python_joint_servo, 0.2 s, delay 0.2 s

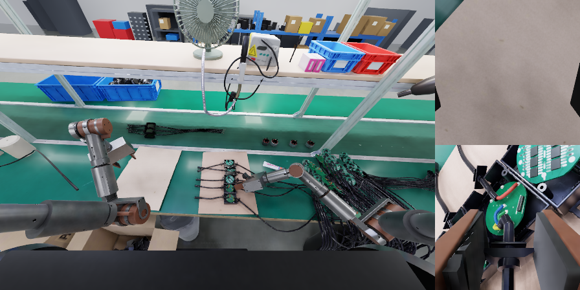R joints -82 60 68 -102 71 64 -9, 481 -134 44, 6 76 -65, 65 -53 -55, 24. L joints -113 -107 75 -120 23 121 -24, 571 447 125, 26 0 -97, 59 -79 16, 72. Torso joints 547. Base. Head 0 49. Camera 150 0 720, 67 -3 -74, 0 -100 4
right.servo_j([-1.440, 1.044, 1.193, -1.789, 1.242, 1.116, -0.153])
right.gripper.move(0.024)
left.servo_j([-1.977, -1.859, 1.312, -2.096, 0.401, 2.119, -0.422])
left.gripper.move(0.072)
torso.move(0.547)
base.move(0.000, 0.000, 0.000)
head.move(0.000, 0.851)

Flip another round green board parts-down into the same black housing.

right.servo_j([-1.620, 1.041, 1.242, -1.668, 1.623, 0.886, -1.151])
right.gripper.move(0.018)
base.move(0.000, 0.000, 0.001)
